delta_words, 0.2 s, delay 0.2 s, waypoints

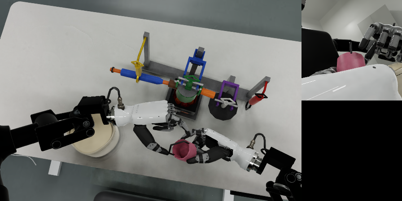R 85 746 66, -90 -40 -14, -32 43 84, 49, tips -42 121 186, -41 185 195, -48 131 147, -67 136 137, -87 143 130. L 66 734 85, 67 17 -72, 70 -46 54, 68, tips 16 94 195, 15 187 198, 28 130 154, 49 134 149, 71 139 144. Camera 967, 0 97 26, 100 0 0

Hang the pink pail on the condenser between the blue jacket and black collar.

R right 0 tipaway 0 close 16 L right 10 down 3 near 12 tipaway 0 open 7t500500500i500500500
